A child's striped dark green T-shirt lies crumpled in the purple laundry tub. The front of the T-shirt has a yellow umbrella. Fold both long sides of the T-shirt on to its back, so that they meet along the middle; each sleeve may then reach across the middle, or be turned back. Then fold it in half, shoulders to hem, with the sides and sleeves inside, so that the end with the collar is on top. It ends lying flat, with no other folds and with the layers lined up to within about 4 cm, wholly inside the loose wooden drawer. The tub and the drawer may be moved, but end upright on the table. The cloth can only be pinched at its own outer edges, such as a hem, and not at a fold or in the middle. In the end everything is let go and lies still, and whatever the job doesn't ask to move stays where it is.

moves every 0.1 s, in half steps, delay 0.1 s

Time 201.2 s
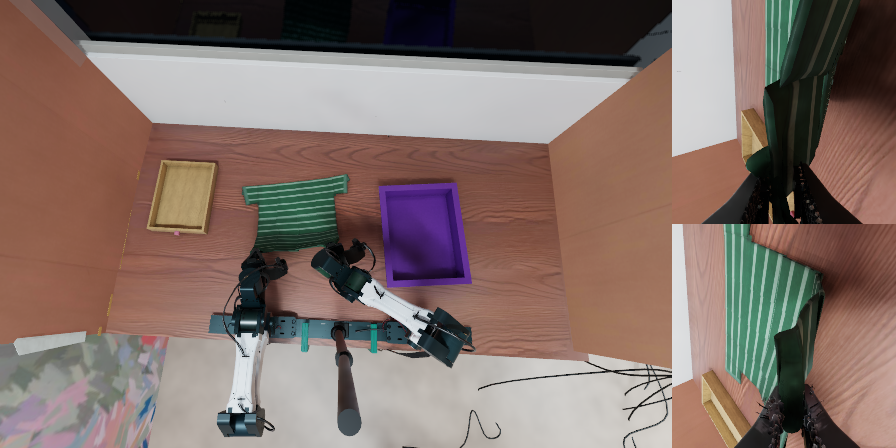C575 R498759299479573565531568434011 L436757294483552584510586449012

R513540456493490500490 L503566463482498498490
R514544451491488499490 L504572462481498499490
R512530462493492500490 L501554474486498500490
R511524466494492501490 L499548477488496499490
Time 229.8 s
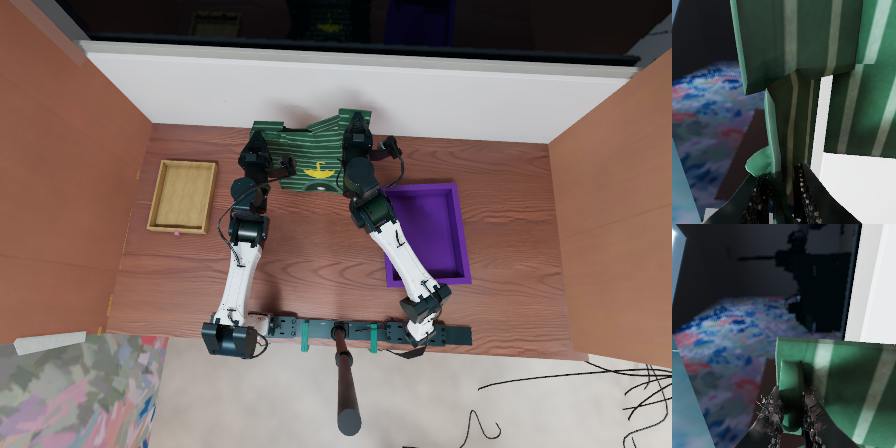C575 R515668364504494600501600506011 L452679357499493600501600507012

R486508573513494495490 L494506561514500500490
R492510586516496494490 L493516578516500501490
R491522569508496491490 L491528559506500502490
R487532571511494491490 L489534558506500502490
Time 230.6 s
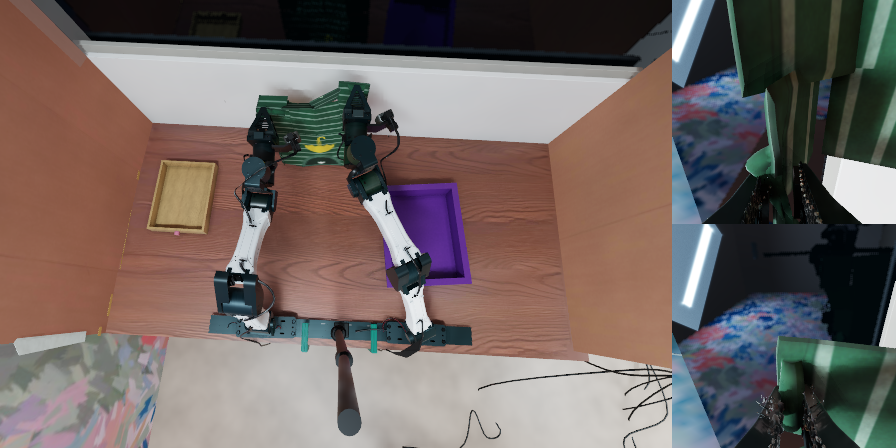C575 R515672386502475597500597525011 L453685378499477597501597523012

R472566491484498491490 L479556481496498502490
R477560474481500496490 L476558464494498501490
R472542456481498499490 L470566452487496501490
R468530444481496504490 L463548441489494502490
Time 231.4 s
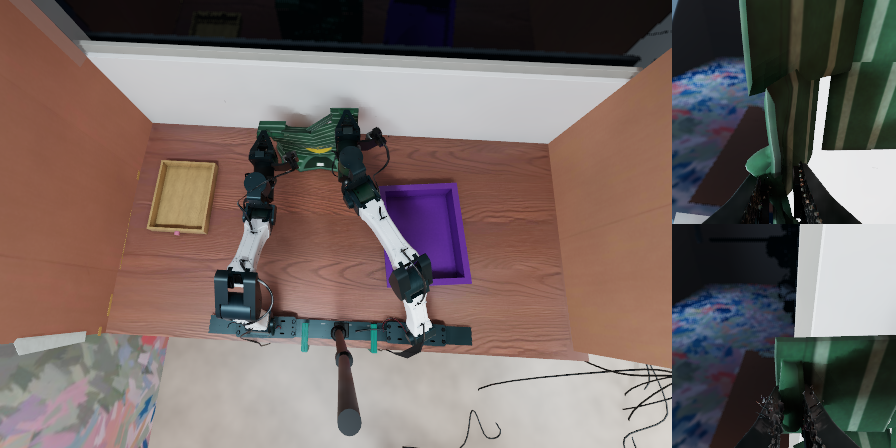C575 R509695381497498600505600502011 L448705371496489599500599511012

R468520437479496505490 L461522422488494499490
R473520430478496504490 L465528417487494498490
R476520430476496503490 L467534417485494497490
R471522429476496503490 L465530417483492496490
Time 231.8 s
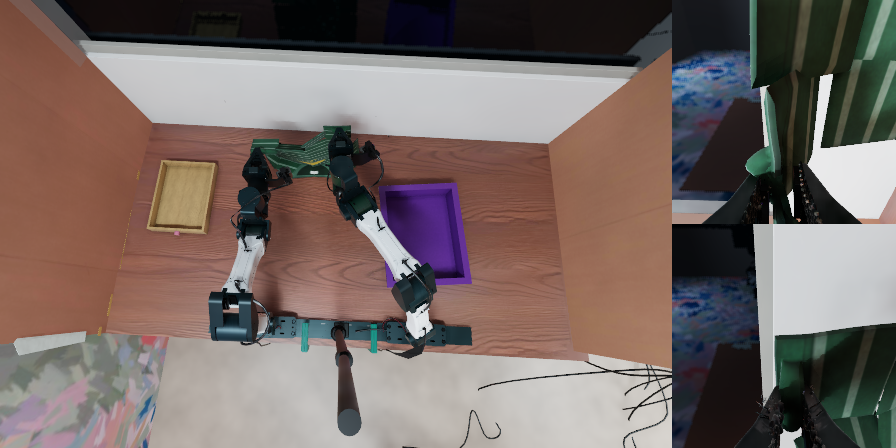C575 R504702371494513599506599487011 L443709359493498600499600502012

R467526428476494503490 L461532420481490496490
R466530433476494503490 L458532423481488496490
R466532430473494503490 L458532423482488495490
R467534428472494502490 L460538421480488494490
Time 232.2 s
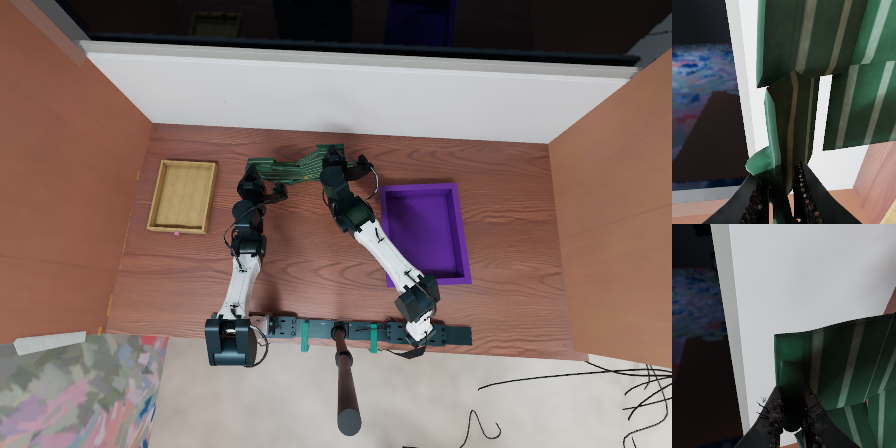C575 R499708360490529595509595471011 L439714348490510599499599489012

R467530431474494502490 L460538424480488494490
R472532432478494504490 L468540427480488494490
R477536428478494504490 L472542427478490492490
R479540425474494502490 L474546429478490492490
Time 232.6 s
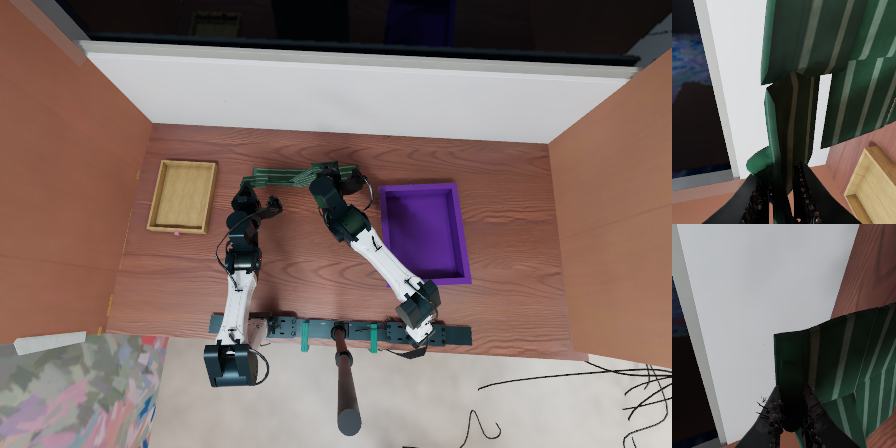C575 R495716349488544589512590457011 L435719336486524596502597476012

R481542421474494502490 L477546431478490492490
R483544423476496503490 L482550431478492492490
R488546422476496500490 L484554431478492492490
R492548424480496501490 L488558433483492493490
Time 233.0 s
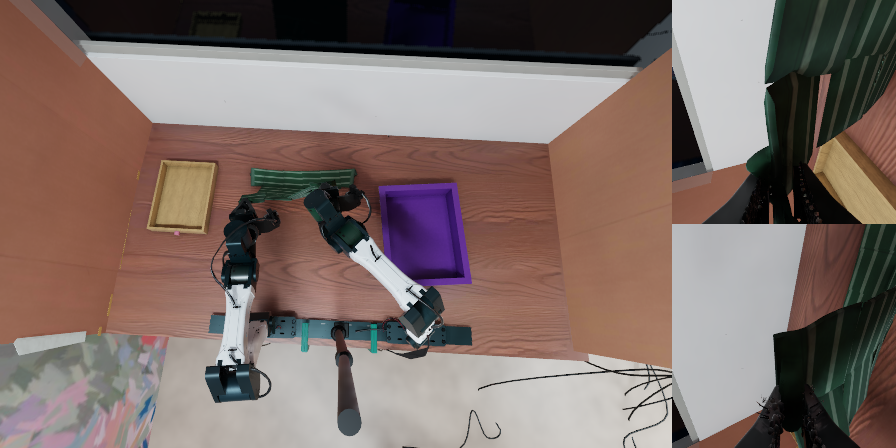C575 R494724337487557581515582445011 L433726326483538591505593463012

R494550423482498502490 L491560436485492494490
R499552424484498501490 L493564437485494494490
R501554425488496499490 L496568439486494495490
R504556427491494499490 L500570440489494495490
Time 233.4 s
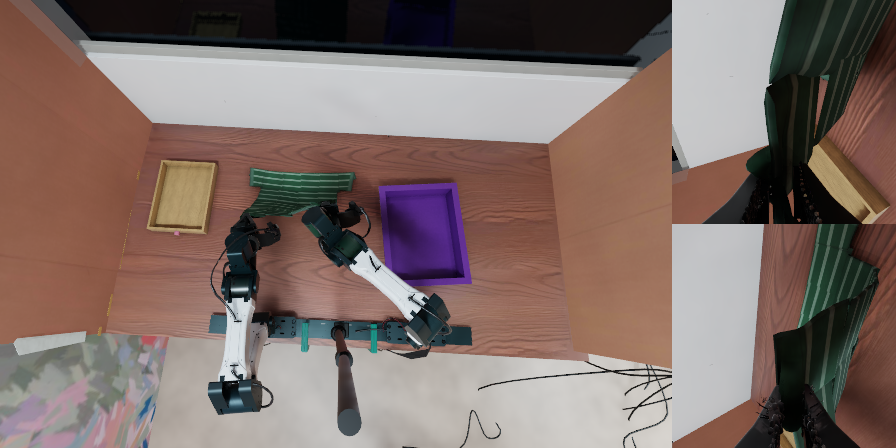C575 R494733325486565575516576437011 L433733316483546587507589455012

R504554430494492498490 L502574441489494495490
R506554431494490498490 L502574441489494495490
R508554432493488495490 L504576442489496495490
R506554431493486495490 L505576443489496495490
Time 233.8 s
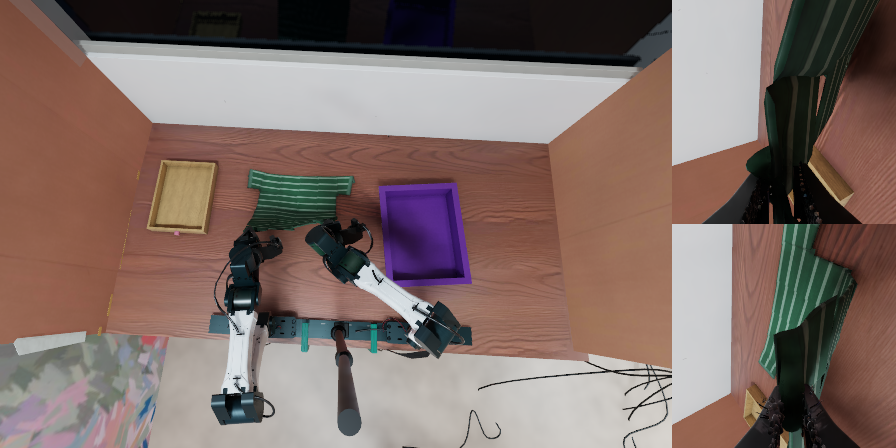C575 R496742314484568572520573435011 L434742307483550585509586451012

R505556433493486495490 L507578444488496496490
R505560433493486495490 L507578444488496496490
R505560436493486495490 L504578445488496496490
R504562437491486496490 L503580446486496495490
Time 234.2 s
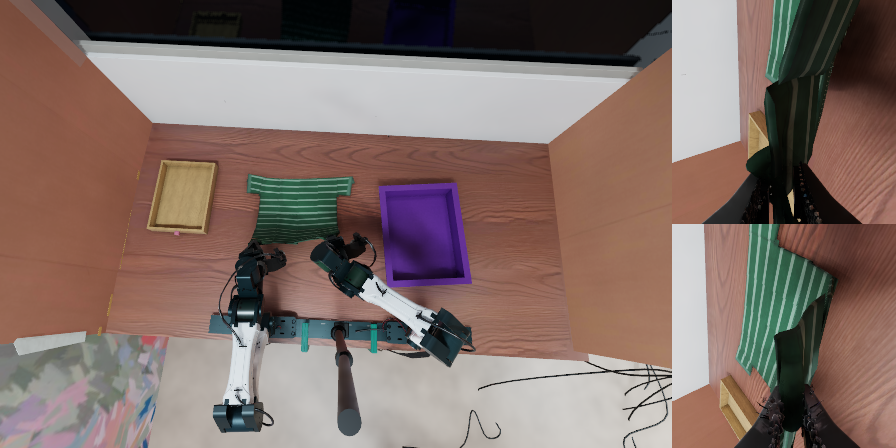C575 R498752303481570568526571434011 L436751299484555582509584446012

R505562440489486495490 L505584447482496495490
R500542458492490497490 L502564462486496495490
R499540463492490497490 L501562467486494495490
R498538464491490499490 L501562467486494495490
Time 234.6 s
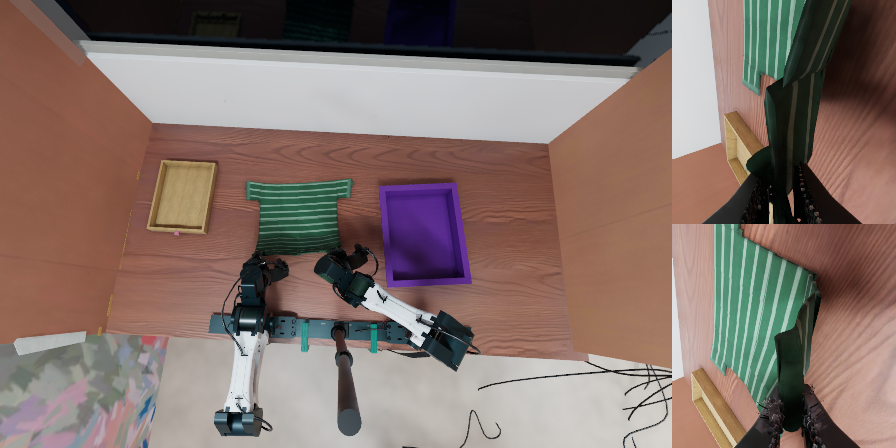C575 R500761295478574564532567433011 L437759292485560579510580441012

R502542462491490496490 L501568464483496496490
R498530472494492498490 L498552474488494496490
R497524476494492498490 L499546477489496498490
R496520478496494499490 L499546477489496498490
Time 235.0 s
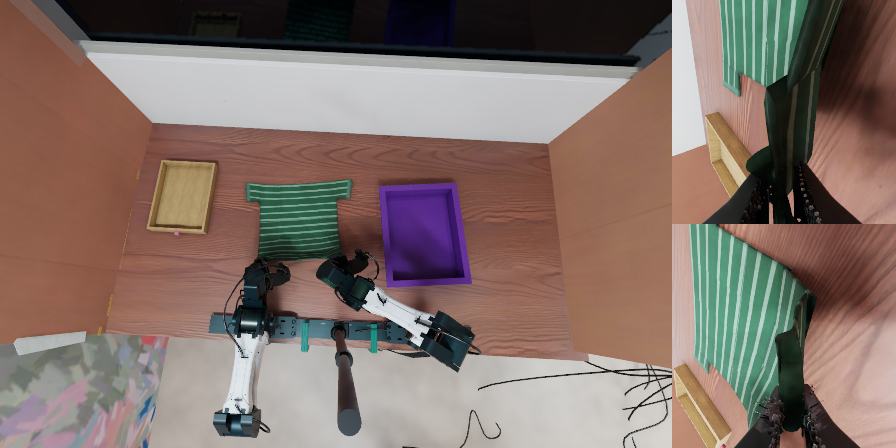C575 R501766291477576560535564432011 L438765289485564575512577437012

R497522476494494498490 L500550476489496498490
R496520478494494498490 L500546478491496499490
R496518481496494499490 L499544480491496499490
R496518481496494499490 L496542481491496499490
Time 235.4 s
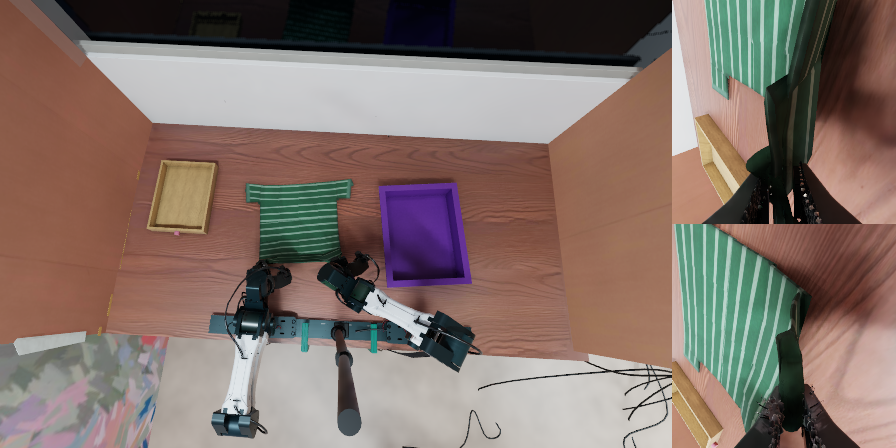C575 R501769289476578558536563431011 L438768287485566573512575435012

R498520479495494497490 L496542481491496499490
R496518481497494498490 L496540481492496497490
R496512485 L497536483492496497490
R498510489 L497530486494496498490
